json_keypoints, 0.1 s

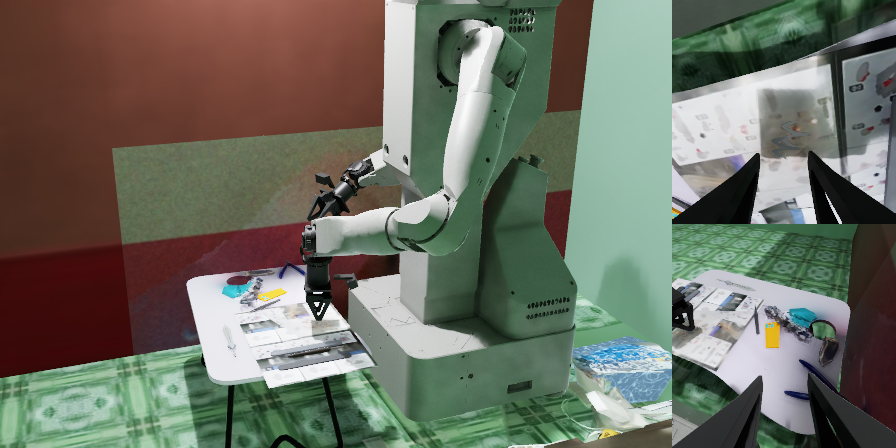R 272 -275 180, 81 31 -50, 35 -94 0, 40. L 364 36 37, -1 -1 -100, 27 96 -1, 42. Camera 894 1714 926, -31 -89 -34, -94 33 0
{"right": {"points": [174.5, -312.0, 240.3, 261.0, -247.5, 179.9, 282.1, -303.2, 180.0]}, "left": {"points": [364.3, 37.4, 157.2, 371.9, 66.2, 36.9, 355.3, 6.0, 37.6]}}

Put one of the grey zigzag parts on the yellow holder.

{"right": {"points": [173.3, -308.6, 240.2, 259.7, -244.2, 179.3, 280.7, -300.8, 179.3]}, "left": {"points": [366.4, 38.0, 143.4, 375.0, 67.8, 23.2, 357.0, 7.0, 23.6]}}
